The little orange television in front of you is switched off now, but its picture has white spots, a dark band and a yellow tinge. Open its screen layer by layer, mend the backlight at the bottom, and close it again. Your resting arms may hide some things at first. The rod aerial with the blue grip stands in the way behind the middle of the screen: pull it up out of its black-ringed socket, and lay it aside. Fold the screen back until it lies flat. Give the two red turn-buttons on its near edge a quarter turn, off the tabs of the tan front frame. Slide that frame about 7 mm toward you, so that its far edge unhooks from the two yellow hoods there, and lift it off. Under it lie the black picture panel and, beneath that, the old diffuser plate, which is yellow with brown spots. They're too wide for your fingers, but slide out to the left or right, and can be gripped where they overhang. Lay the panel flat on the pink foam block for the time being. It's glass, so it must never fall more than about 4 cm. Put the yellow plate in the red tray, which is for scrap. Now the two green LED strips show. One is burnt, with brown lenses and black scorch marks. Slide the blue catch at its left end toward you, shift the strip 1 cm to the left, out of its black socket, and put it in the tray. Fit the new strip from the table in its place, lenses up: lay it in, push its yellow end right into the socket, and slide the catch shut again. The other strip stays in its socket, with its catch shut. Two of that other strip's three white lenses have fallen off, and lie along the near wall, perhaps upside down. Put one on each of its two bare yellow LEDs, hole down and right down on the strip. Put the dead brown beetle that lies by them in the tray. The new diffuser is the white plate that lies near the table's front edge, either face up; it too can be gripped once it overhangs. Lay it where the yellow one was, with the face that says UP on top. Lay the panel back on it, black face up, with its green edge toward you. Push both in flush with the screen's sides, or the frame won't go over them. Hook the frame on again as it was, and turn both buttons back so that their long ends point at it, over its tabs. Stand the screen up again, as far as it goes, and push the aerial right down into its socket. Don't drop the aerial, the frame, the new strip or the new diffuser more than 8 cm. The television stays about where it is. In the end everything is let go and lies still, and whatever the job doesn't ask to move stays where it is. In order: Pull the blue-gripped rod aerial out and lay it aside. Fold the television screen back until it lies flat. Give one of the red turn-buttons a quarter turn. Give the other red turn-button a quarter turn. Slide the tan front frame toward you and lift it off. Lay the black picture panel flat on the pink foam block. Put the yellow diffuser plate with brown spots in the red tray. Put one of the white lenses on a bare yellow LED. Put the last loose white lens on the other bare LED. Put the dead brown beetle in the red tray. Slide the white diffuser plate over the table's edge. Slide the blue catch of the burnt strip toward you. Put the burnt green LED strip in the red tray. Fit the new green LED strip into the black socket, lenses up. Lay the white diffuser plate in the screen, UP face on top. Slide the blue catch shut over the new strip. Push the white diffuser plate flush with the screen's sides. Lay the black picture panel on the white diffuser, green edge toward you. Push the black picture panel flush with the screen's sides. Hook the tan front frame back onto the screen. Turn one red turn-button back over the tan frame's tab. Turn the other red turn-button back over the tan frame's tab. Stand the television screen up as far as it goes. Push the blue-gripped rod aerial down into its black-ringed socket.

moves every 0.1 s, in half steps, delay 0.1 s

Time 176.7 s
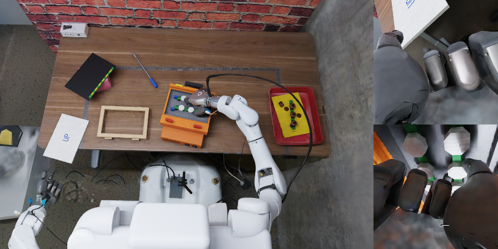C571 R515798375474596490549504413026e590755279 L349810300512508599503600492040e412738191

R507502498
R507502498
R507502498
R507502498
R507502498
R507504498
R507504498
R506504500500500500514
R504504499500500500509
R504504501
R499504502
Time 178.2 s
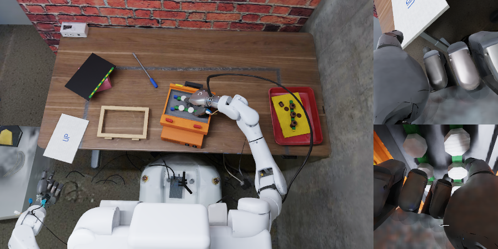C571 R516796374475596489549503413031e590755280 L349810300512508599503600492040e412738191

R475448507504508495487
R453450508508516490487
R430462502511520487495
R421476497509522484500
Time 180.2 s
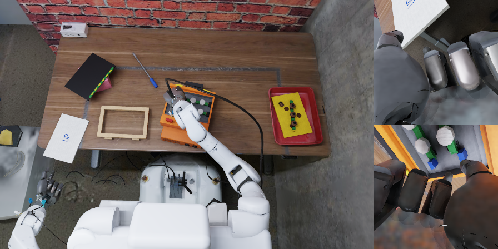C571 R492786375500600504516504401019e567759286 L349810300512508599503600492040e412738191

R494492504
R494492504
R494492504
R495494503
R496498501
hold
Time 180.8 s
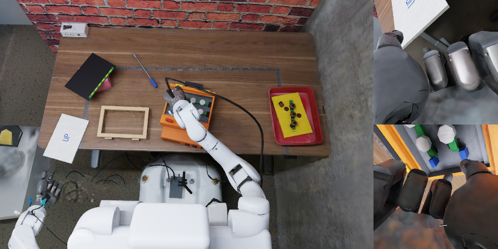C571 R491786376500600505516505401019e567759286 L349810300512508599503600492040e412739191

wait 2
R496516501 L503516518502498501500
R496532501497502501500 L505532537502496501500
R497542497 L511540550501494498500
R497540497 L510540554501494498500
R499530497 L507530549502496501485
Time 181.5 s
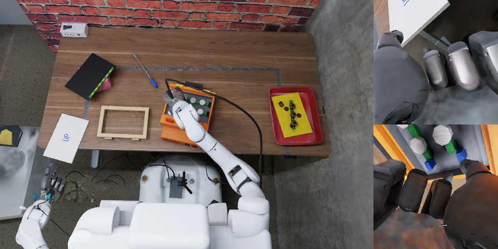C571 R490791377499600504515505401019e566760285 L350816307509508599503600492040e413743195

R501522498 L509522545502498501485
R501518498 L507510538502500501495
R503518499 L505504535
R503520499e508498501 L502500534
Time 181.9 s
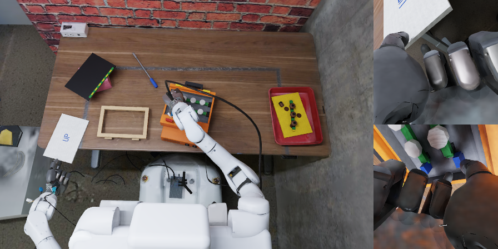C571 R490795377499600504515504401019e566760284 L351820315508507599503600493024e413748201

R503520499e508498501 L504500533
R505512504499500497492 L501498521500500500475
R505504510501500498492 L498500512500500500475
R505500512 L496500505
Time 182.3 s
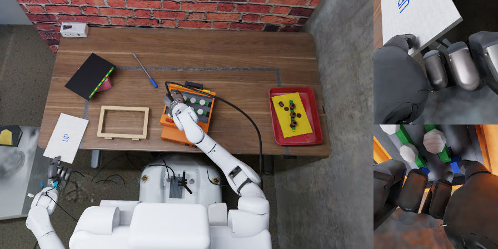C571 R490797377499600504515504401013e567760284 L352820319508507599503600493005e412750203

R505500512 L497500503
R504500514 L497500503
R505498516 L497502503
R505496516
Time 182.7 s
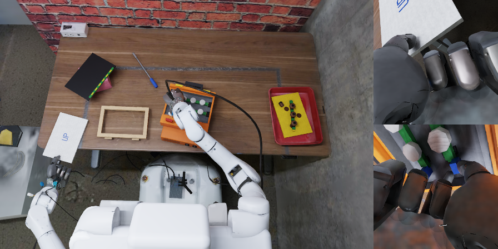C571 R490798379500600504515504401011e567760286 L351820320508507599503600493005e412750204

R506496515
R505496510 L500494500
R502498507 L500486500
R503484503500500500508 L500482500
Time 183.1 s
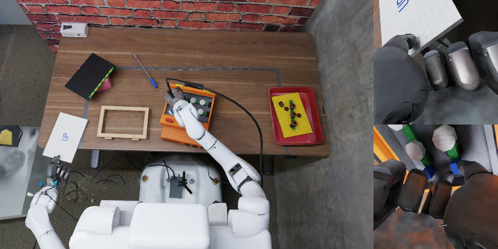C571 R491798380500600504515504401011e567759287 L351820320508507599503600492005e412750204

R502470501500500500508 L498480499
R501460503 L498472499
R499464502e509488518 L498466499
R499452502e510484522 L498458499
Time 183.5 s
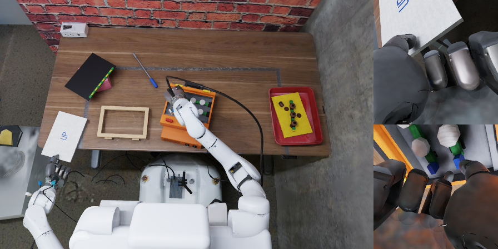C571 R491793380499600503515503401016e567758288 L351815320508507599503600492005e411749203

R502442501 L499456497
R499458502 L499470497
R501482503 L497488497
hold
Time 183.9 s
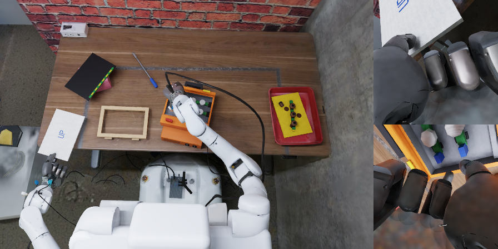C571 R491785380500600504515504401016e568756292 L351809320508507599503600492005e411748201

hold
hold
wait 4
R518494495504492514540
R534486492506484527540
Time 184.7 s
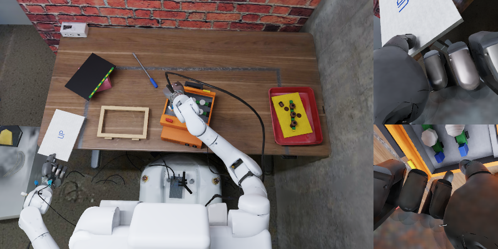C571 R491784380495600505518506402035e572756289 L351809320508507599503600492005e411748201

R555486493507484532540
R554484490507482532540
R556486489505484531528
R559486492502484532511
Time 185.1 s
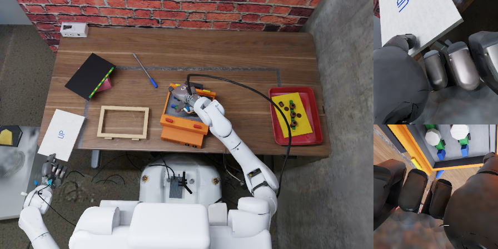C571 R498780378474596507528514405086e585757281 L351809320508507599503600492005e411748201

R561488493500486534500
R567492494498486533500
R568494493493488534500
R571496496491490533500
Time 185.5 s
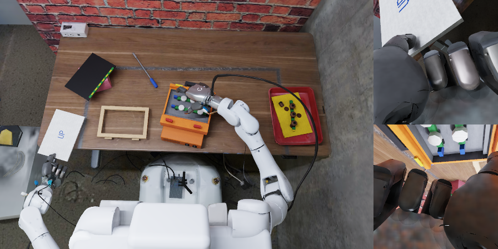C571 R510776375448585501536522409091e597753273 L351809320508507599503600492005e411748201

R571498496488492532500
R571500496485494533500
R570500499481498532500
R567500501477500531500
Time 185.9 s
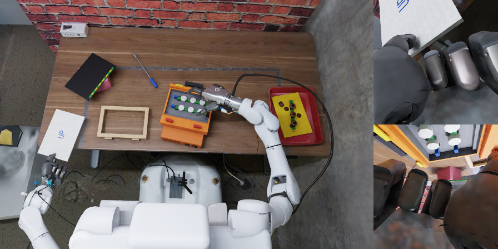C571 R521775373432572491536522409091e601751272 L351809320508507599503600492005e411748201

R563504501476502528500
R559508500474506527500
R553510498473508525500e506492506
R551512498471508524500e505494504
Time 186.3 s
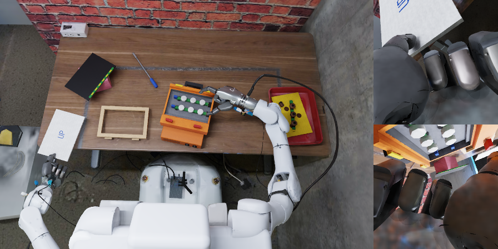C571 R534775373416551481529512405091e602749274 L351809320508507599503600492005e410747201

R540514498473508519500 L523482507498510499498
R532512500477508513500 L544462514496520499498
R526510498479508512500 L551450519495526503498
R526514498479508512500 L550452520493526502498
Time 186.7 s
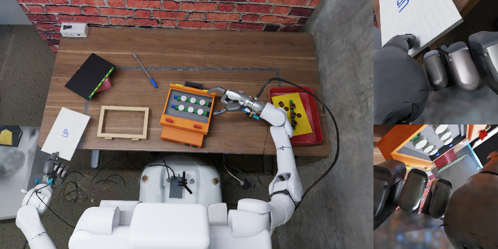C571 R540776373411539478524500403091e602749273 L357804322517509598503600491005e408745201

R526514498479510512500 L551454523494526500498
R526512498479510512500 L551454525496526501498
R516510497487506508500 L529472514497516501498
R513508498485506506500 L532474517498516499498e458460501
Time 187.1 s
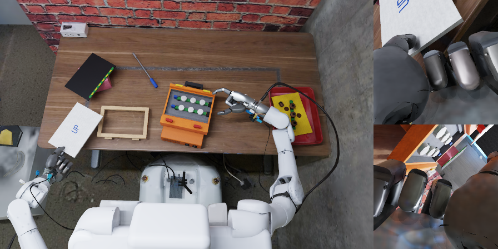C571 R545778373407529479519489402091e603749271 L367796326533511594502599487005e401740202

R519510500480508508500 L545470523497520497498e448448506
R521510499480510510500 L555466526494524498498
R513508498487506506500 L535482516496516501498
R511508497487506506500 L536482520498516499498
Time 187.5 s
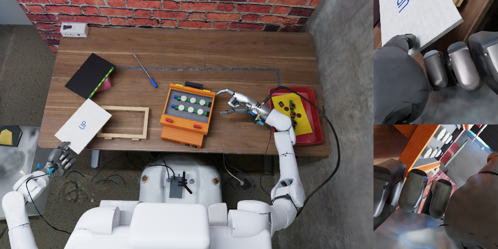C571 R549779373404521481515479403091e604749268 L376789330544512589503599485005e392733204

R515508499482508509500 L548478528497520495498e454456525
R520512498478510510500 L557470538497522495498e444446536
R511508497485508506500 L534488519496514499498
R511508499487508506500 L536492520499514497498
